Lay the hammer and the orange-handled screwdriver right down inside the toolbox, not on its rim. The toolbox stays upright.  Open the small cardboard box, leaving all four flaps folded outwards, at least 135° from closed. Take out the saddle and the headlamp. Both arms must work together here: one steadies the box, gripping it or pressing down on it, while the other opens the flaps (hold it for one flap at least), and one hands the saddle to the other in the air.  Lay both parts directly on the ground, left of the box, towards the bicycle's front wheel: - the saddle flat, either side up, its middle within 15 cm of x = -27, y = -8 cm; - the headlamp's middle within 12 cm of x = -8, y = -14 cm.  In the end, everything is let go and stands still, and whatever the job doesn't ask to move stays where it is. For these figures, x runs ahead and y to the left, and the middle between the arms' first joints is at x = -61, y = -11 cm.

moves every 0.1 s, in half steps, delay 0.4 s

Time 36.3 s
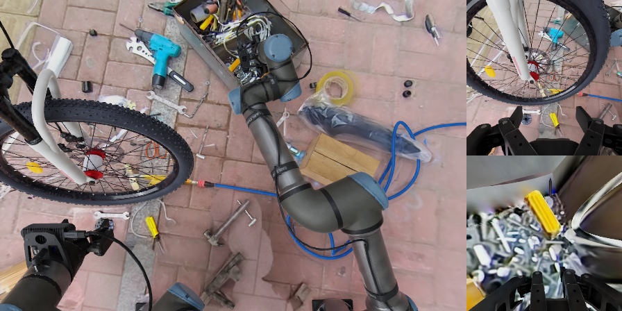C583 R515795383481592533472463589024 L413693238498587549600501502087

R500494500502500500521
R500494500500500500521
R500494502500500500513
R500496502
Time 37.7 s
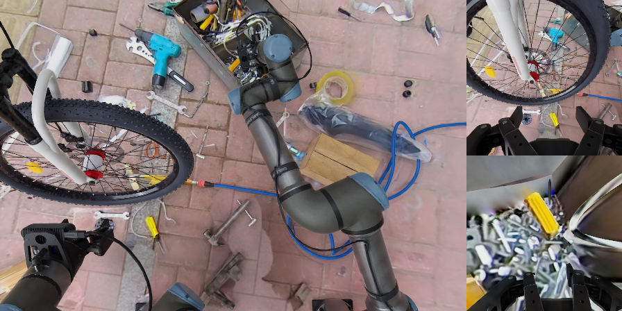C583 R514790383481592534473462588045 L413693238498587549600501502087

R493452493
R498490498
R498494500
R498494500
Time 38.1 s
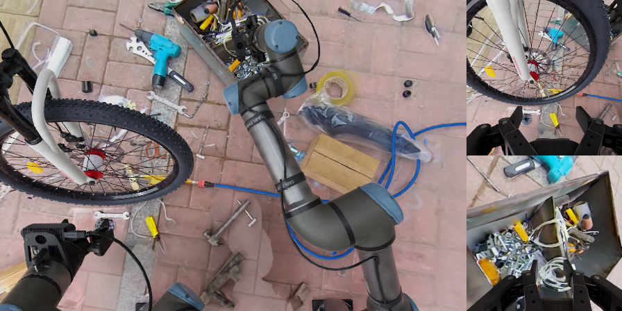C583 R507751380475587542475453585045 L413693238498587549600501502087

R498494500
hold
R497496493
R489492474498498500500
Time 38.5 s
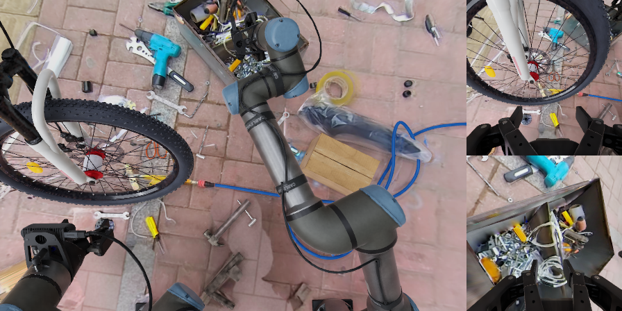C583 R507751380475587542475452584045 L413693238498587549600501502087

R480486447494498499500
R470480418489496498500
R465478391487498498500
R466480364487496498500
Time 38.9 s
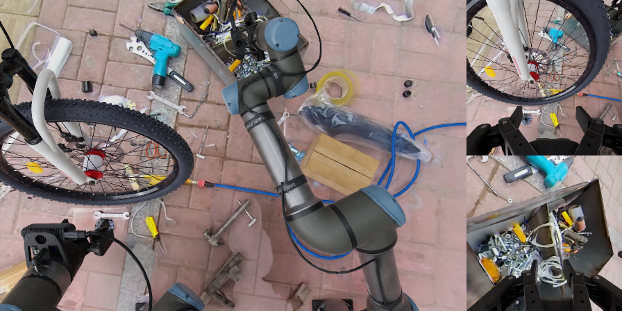C583 R506750378475587542475453585045 L413693238498587549600501502087

R472482342485498497500
R482486326485496495500
R492492316485496495500
R505500310485496495500
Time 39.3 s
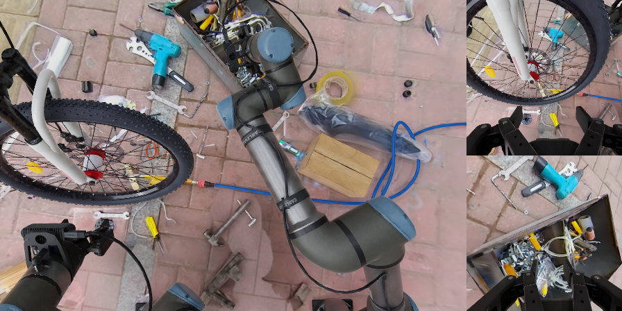C583 R501747360475590535473459587045 L413693238498587549600501502087

R516506314487496494500
R524514323487498494500
R529518342489498494500
R530518366491498496500
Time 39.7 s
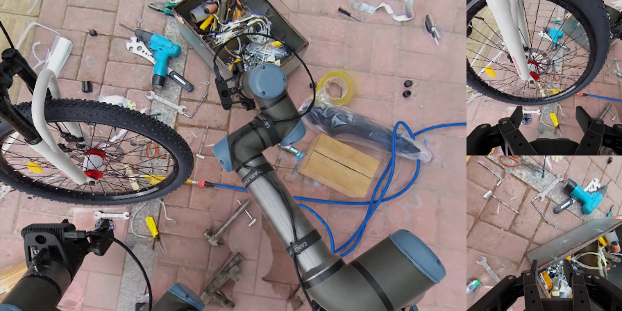C583 R498746332477594526470468590045 L413693238498587549600501502087

R527516397493498497500
R519512437
R509506474
R501502494
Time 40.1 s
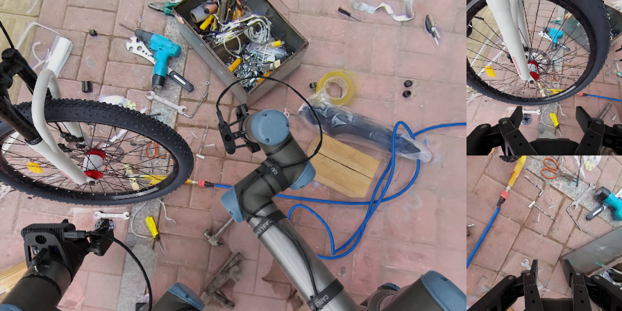C583 R503749298481597518468477592045 L413693238498587549600501502087

hold
hold
hold
R483520475496494499500
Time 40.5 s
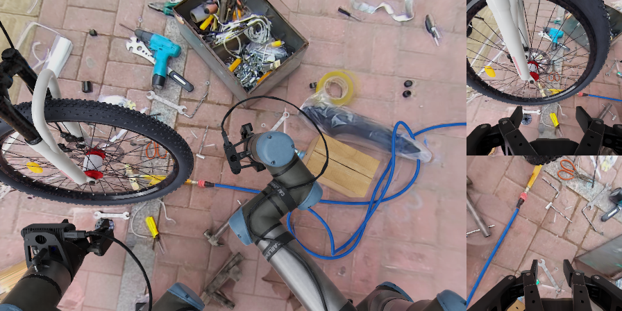C583 R506750291481597516467478592045 L413693238498587549600501502087

R445574404488478500500
R405638310478460502500
R428610345482468501500
R440618310478462500500
R459622284476458501500
R467612303478462500500
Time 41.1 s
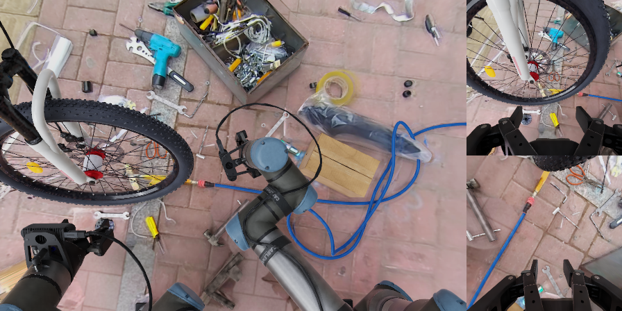C583 R497762276480598508457484589045 L413693238498587549600501502087

R492580341484472501500
R502552394490480500500
R505546407490484500500
R500510478
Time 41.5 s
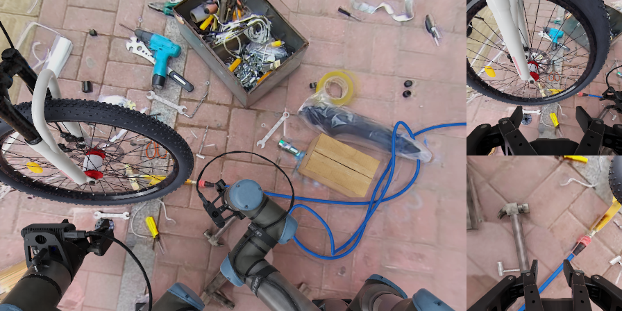C583 R489781244480597491439495579045 L413693238498587549600501502087

hold
hold
hold
R498510498500498498500
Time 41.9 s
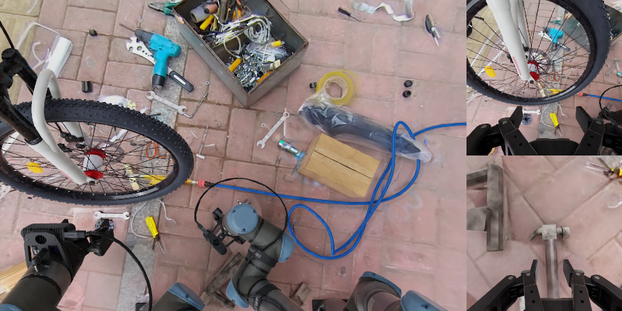C583 R489790225481596482430500571045 L413693238498587549600501502087

R494518499
R491522498500496500500
R491520498
R493518497
R495518497500498500500
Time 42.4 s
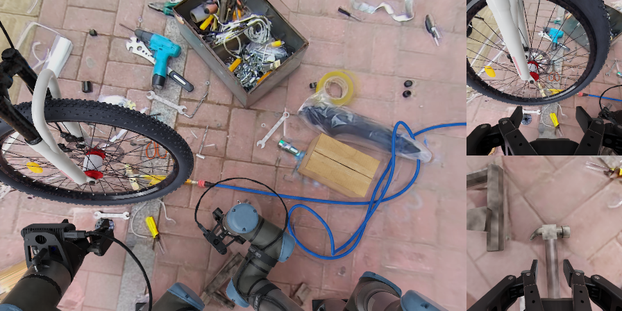C583 R489791225482597481430500571045 L413693238498587549600501502087

R495516497
R495514497500496500500
R497514496
R497512496
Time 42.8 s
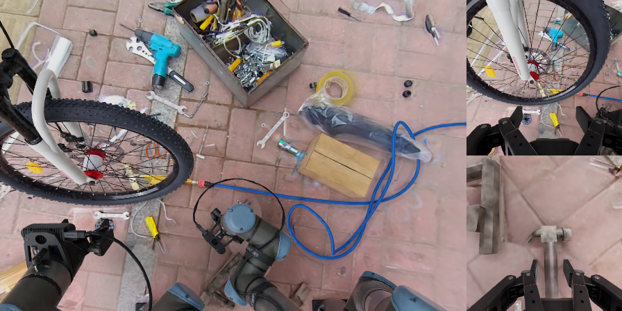C583 R487795225481596481429500570045 L413693238498587549600501502087

R496508499
R498506498
hold
R500502500500500500460
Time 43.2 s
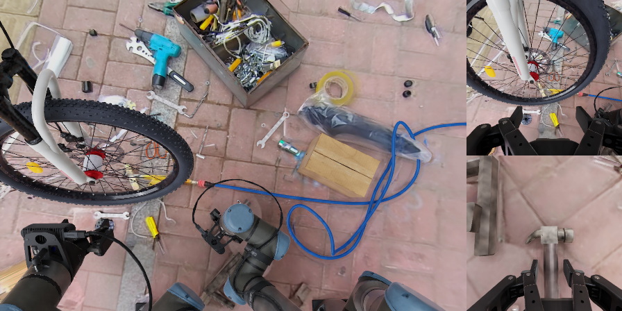C583 R487797224482596481428500569045 L413693238498587549600501502087

R500502500500500500460
R500500500500500500460
R500498500500500500473
R502486502500500500481
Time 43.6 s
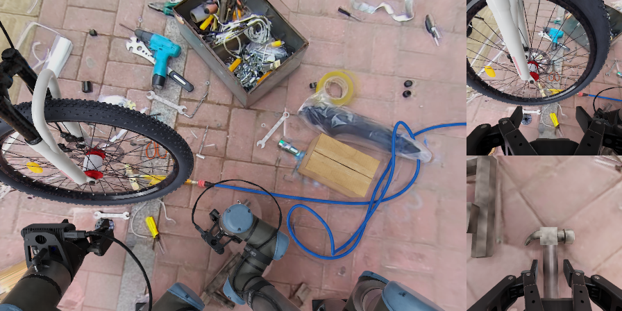C583 R486798224482596481428500569045 L413693238498587549600501502087

R505474503500500500481
R503474506500500500481
R499486504
R498496502
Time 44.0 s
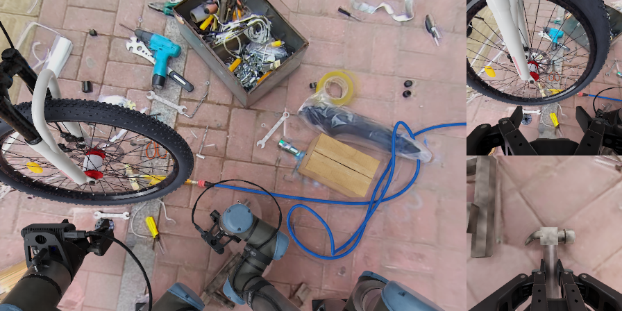C583 R487798224482596481428500569019 L413693238498587549600501502087

R498496502
R498496502
R498496502
hold
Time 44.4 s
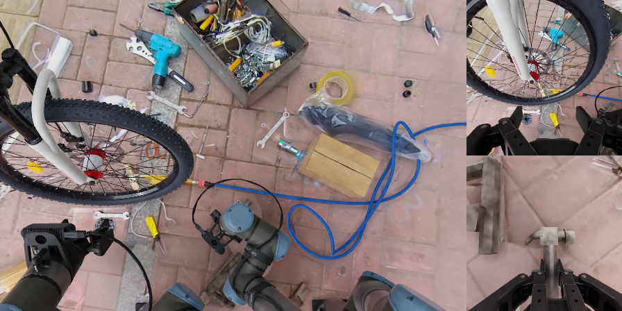C583 R487795225482597481428501569019 L413693238498587549600501502087

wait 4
R504480522500506502490
R522426573503520506490
R552358635504540509490
R586308667504552511490
R604306651504550511490
R586356602503536507490
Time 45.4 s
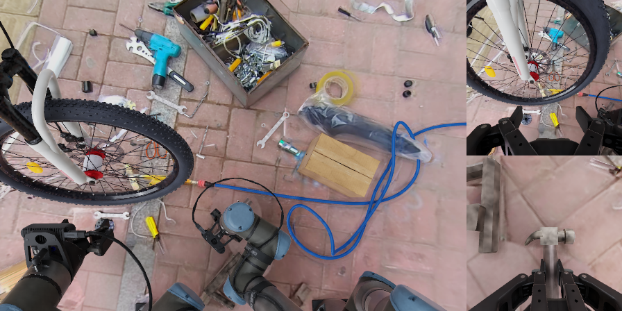C583 R488791229480596482430499572019 L413693238498587549600501502087

R545430544503518504490
R512484510
hold
hold
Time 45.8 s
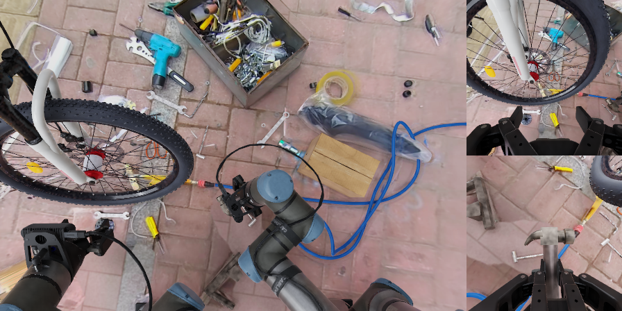C583 R502762253471595491452494587019 L413693238498587549600501502087

hold
R497498507
R491492526
R480482555504500501490
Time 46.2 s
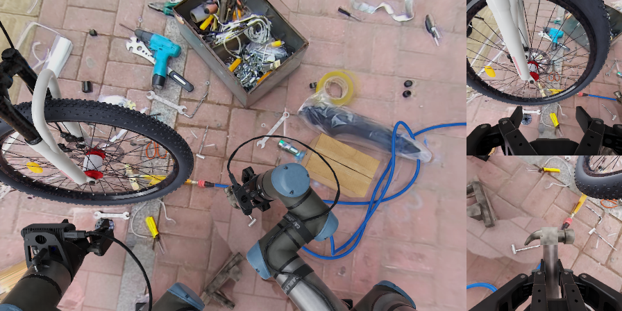C583 R506756257470595493456493590019 L413693238498587549600501502087

R470474587507500503490
R463468615509502504490
R459464640511502504490
R461464658513504504490
R466466673513502504490
R472470686513504504490
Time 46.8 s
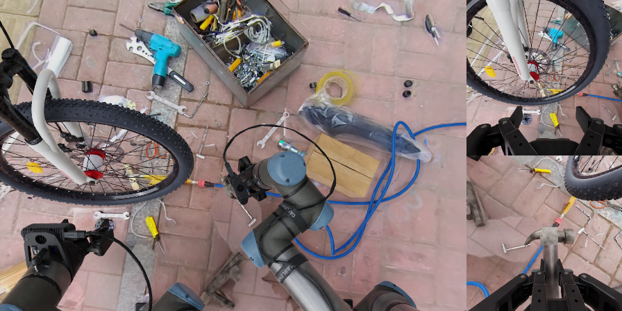C583 R502752267469595496457490590019 L413693238498587549600501502087

R481474693515504503490
R492480695517504503490
R506488692517504503490
R516496684517504503490
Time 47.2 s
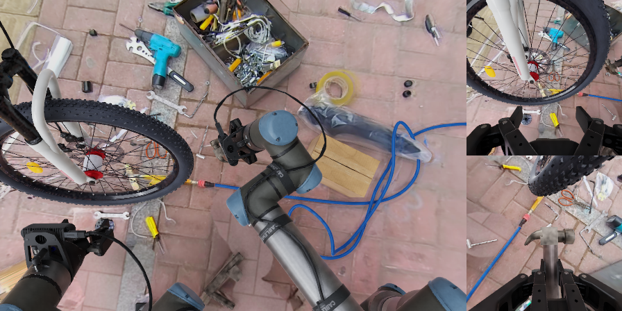C583 R495746296466594504459482589019 L413693238498587549600501502087

R526502672516504501490
R534506658514504501490
R541510643514504499490
R544514624512504500490
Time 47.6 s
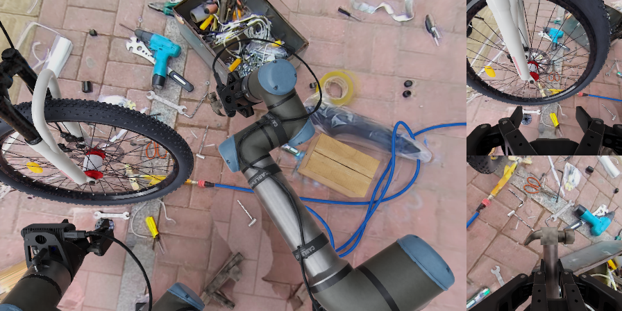C583 R494742330464592514462471588019 L413693238498587549600501502087

R544516602510502500490
R538516580508502500490
R531514557506502501490
R519510535
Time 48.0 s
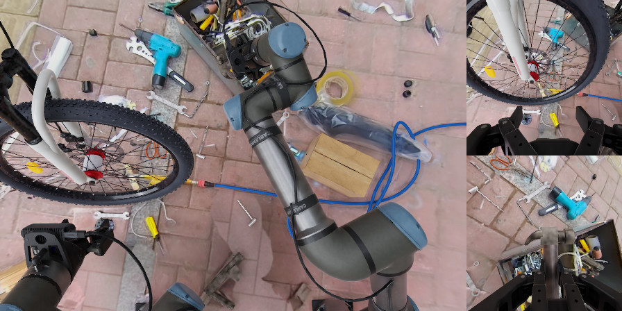C583 R500742358464590524464463586019 L413693238498587549600501502087

R511506516
R503502506
hold
hold
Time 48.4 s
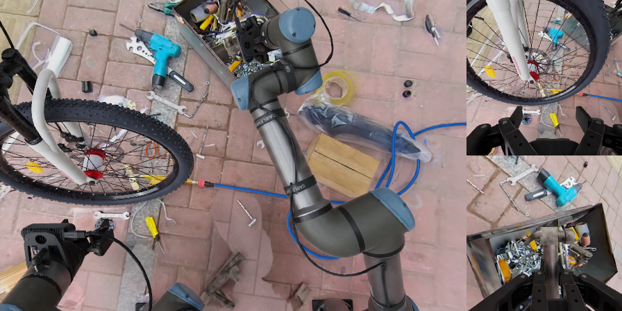C583 R506744372464589529466458584019 L413693238498587549600501502087

hold
R498566502491498498490
R496706501470496493490
R500834488451494491490
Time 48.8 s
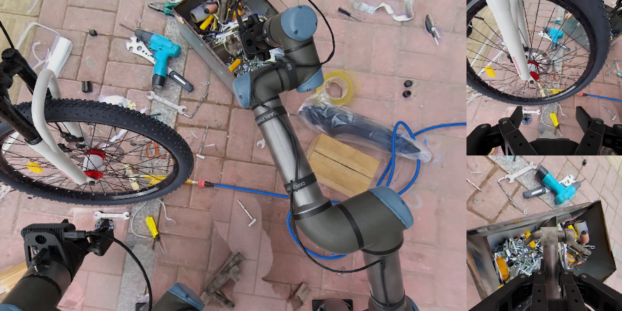C583 R507745373464589529466458584019 L413693238498587549600501502087

R503754485464496493490
R506676480475498497490
R502560491492500500490
R501546494494500499490
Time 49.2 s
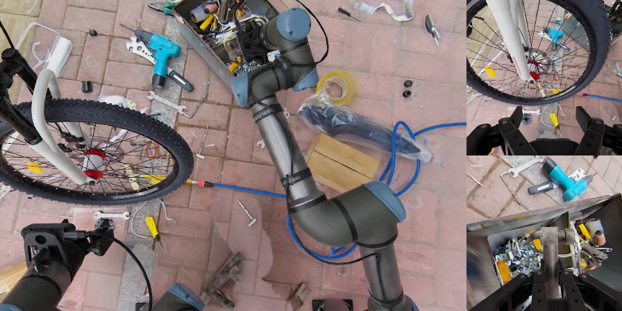C583 R506765373466592520463468587019 L413693238498587549600501502087

hold
hold
hold
hold
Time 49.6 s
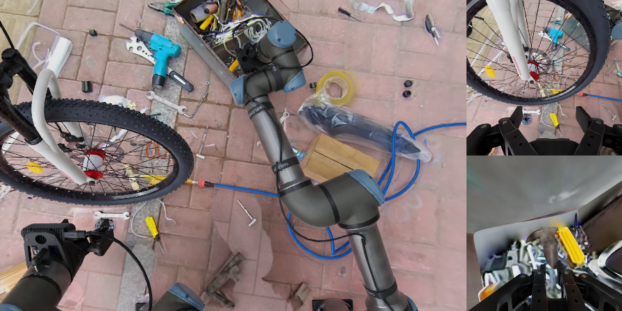C583 R507796371468595505462482591019 L413693238498587549600501502087

R500496500500500500526 L500498500500500500460
R500496500500500500526 L500496500500500500460
R500496500500500500526 L500496500500500500460
R500496500500500500516 L500498500500500500460
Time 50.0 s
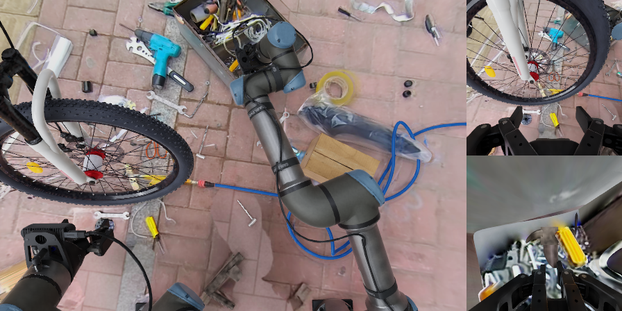C583 R507796370468595505462482591019 L413693238498587549600501502087

L500500500500500500460
L500500500500500500460
L500500500500500500465
L500500500500500500481
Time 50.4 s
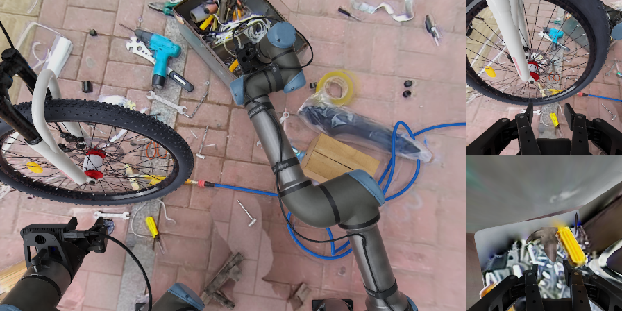C583 R507796370468595505462482591043 L413693238498587549600501502051

L500500500500500500492
hold
hold
hold
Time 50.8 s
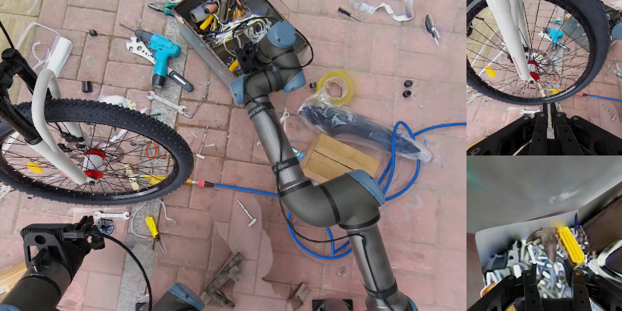C583 R507795370468595505462482591045 L413693238498587549600501502004

R496458513504506509500
R495348540514520532500
R499204559526534560500
R504260542519526547500
R515226524520522553500
R525228503520518551500
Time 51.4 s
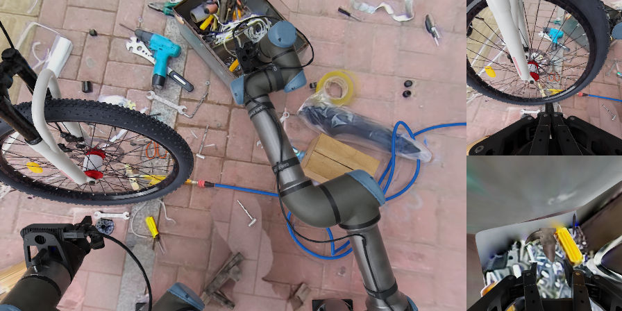C583 R506788373463592509466478592045 L413693238498587549600501502000

R525260501519516545500
R519354490511506526500
R507456497504500509500
R506468497501500506500
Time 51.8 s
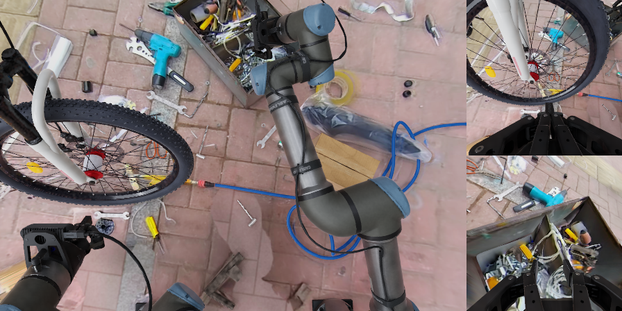C583 R508735379436571530494457590045 L413693238498587549600501502000

hold
hold
R498508500
R500508500
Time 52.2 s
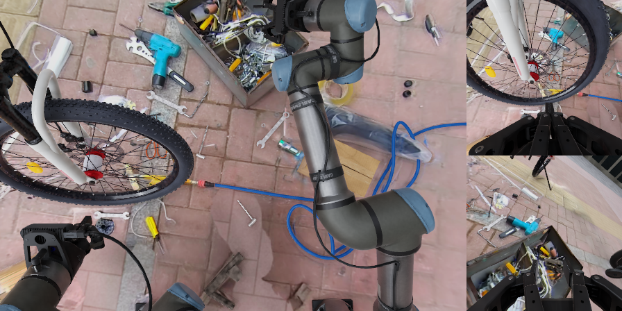C583 R511716378429562535502452588045 L413693238498587549600501502000

R500506500
R500506500
hold
R506502499498502500500
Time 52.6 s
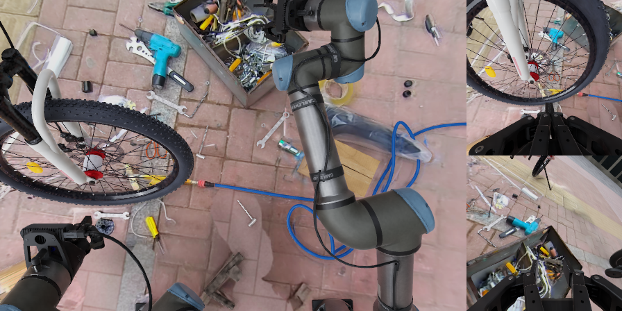C583 R511716378429562534501453588045 L413693238498587549600501502000

R522508496493506503500
R547514491485512507500
R576514484478518510500
R601520475470522514500
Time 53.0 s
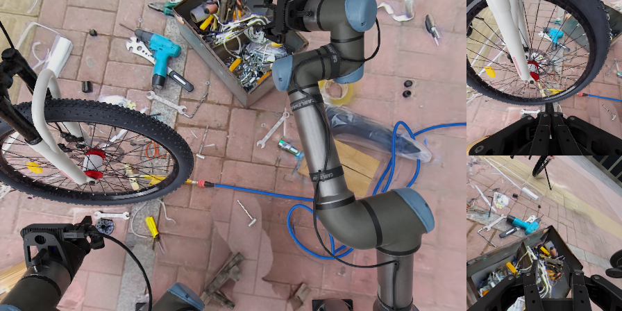C583 R511717378430562534501453588045 L413693238498587549600501502000

R622528465465528517500
R639534451459532520500
R651538435453538521500
R659542417448540524500
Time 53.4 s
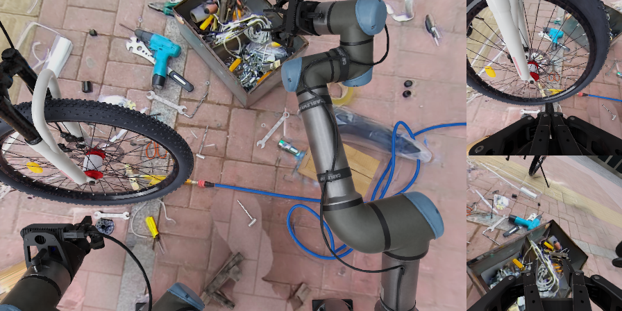C583 R520721376430563533510463592045 L413693238498587549600501502000

R662544398444544527500
R662546378442546529500
R657546361443550531500
R648546346441550533500
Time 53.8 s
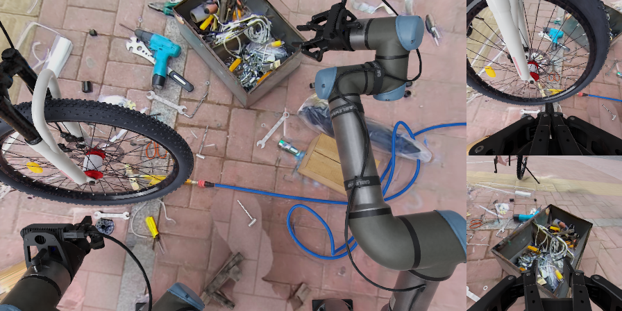C583 R544728367428563531532491594045 L413693238498587549600501502000

R636546334442550535500
R622542324442548535500
R604540318444548535500
R586536317446546537500
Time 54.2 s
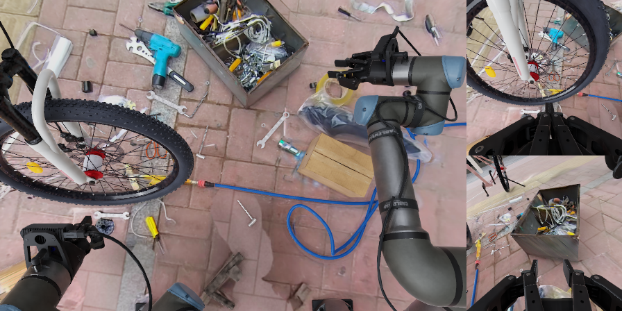C583 R573738345426560529556531577045 L413693238498587549600501502000

R568534320448544536500
R553530329452542536500
R537526340457538532500
R524522357463534529500
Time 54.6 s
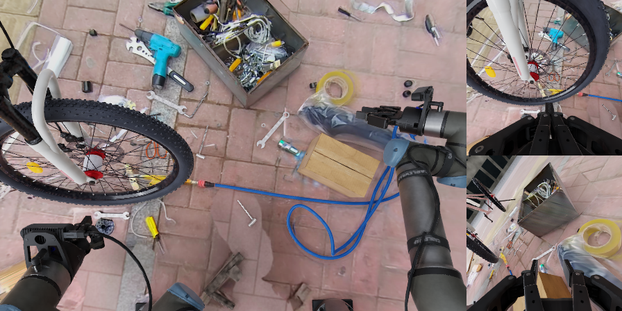C583 R594747313422555531563566540045 L413693238498587549600501502000

R514518377468528526500
R508514401473522521500
R504510426481516516500
R502504455490510510500
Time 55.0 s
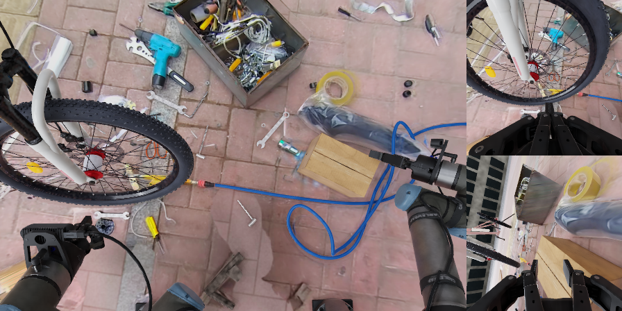C583 R603753283420547536552586502045 L413693238498587549600501502000

R501500482495504505500
R501496496
hold
hold
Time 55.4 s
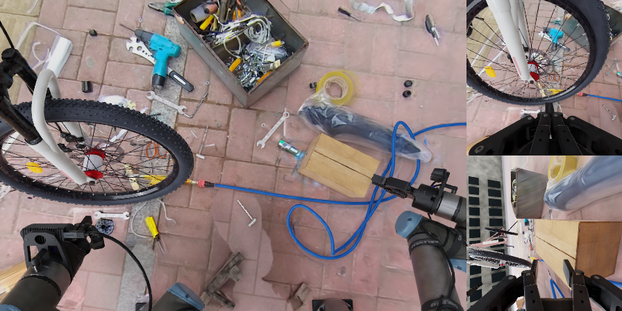C583 R604756266419543540540590482045 L413693238498587549600501502000

hold
hold
hold
hold
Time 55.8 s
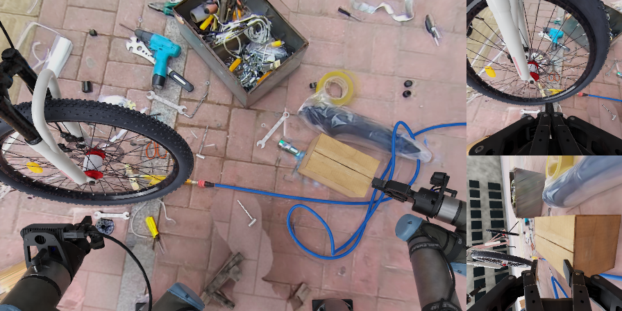C583 R604756264419543540538590480045 L413693238498587549600501502000

hold
hold
L507500507500502498500
L528498529498508490500
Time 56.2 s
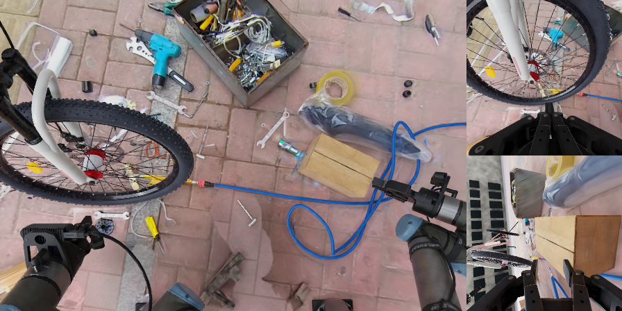C583 R604756264419543540538590481045 L413693238498587549600501502000

L560498560494518479500
L596500590488526470500
L635506609483534463500
L674516622476538458500
L712528621469540455500
L747546610462540458500
L773560589456540463500
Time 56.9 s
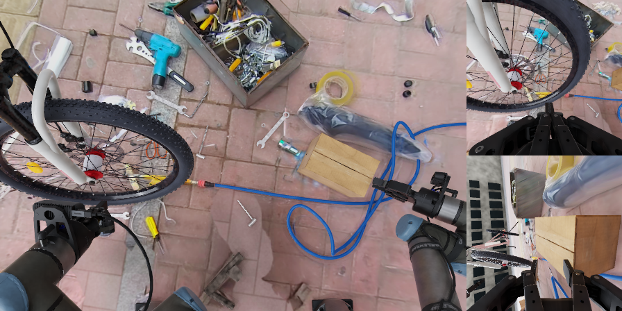C583 R604756264419543540538590481045 L425693249515588545599488491000

L788574560451540468500
L786582528451536477500
L770586498454532482500
L734582478461526489500
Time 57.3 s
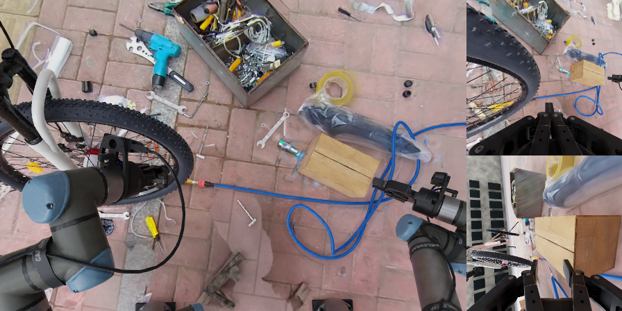C583 R604756264419543540538590481045 L463698270547586519587459473000

L682568472468520494500
L614544477479512498500
L551520488492506500500
L513506495
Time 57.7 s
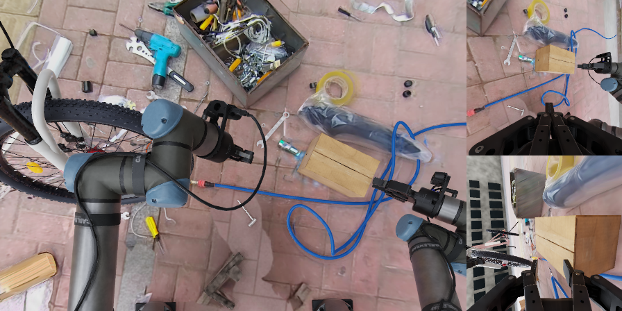C583 R604756264419543540538590481045 L518714275559578480572437471000

hold
hold
hold
hold
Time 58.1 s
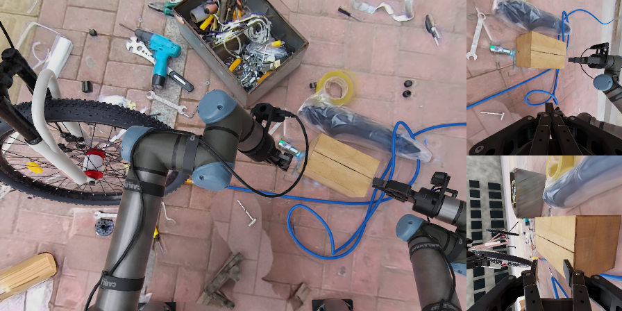C583 R604756264419543540538590481045 L532720272559575470570434472000

L519512513
L566550547501502496500
L632604583501502494500
L686654599502504489500
L705676583500504490500
L687670554500506490500
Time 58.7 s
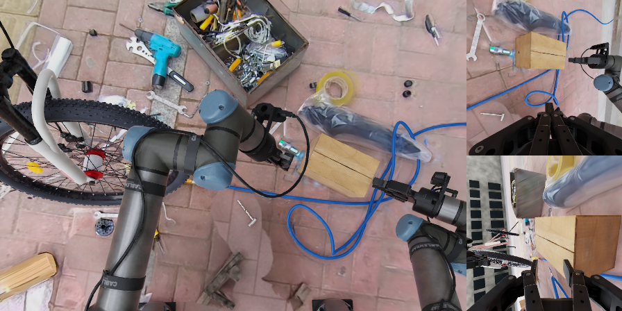C583 R604756264419543540538590481045 L534721273559575470570434472000

L631624526499504494500
L565562508
L517516503
hold
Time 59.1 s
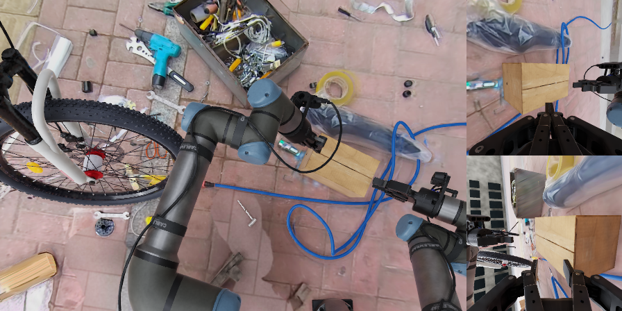C583 R604756264419543540538590481045 L565747288562572469565431469000

hold
hold
L500512502
L500536500
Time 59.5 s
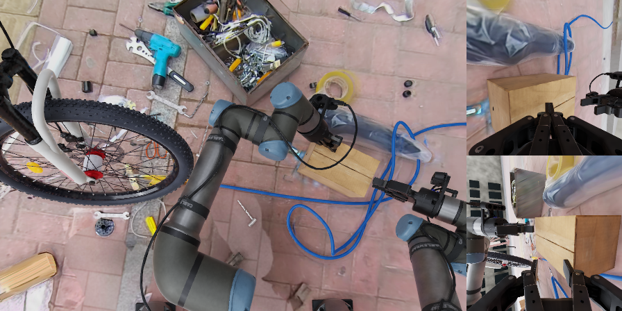C583 R604756264419543540538590481045 L577759290563571468563429468000

L500546500
L500534498
L500512500
L500506500
L498506500
L498504500
L500504500
